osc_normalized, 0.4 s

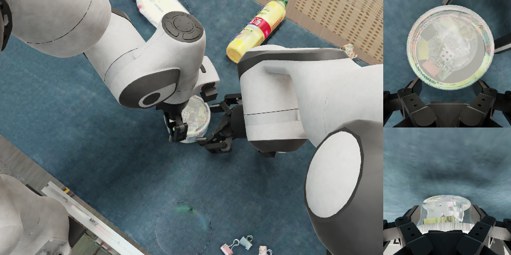R 403 88 30, -18 69 -70, -97 -25 0, 80. L 350 162 47, -12 8 -99, -53 -85 -1, 80. Camera 55 -116 902, 34 24 -91, 58 -82 0

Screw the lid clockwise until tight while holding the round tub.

[-0.027, 0.043, -0.002, 0.000, 0.000, 0.000, -0.88, 0.032, -0.034, -0.009, 0.000, -0.001, 0.013, -0.89]
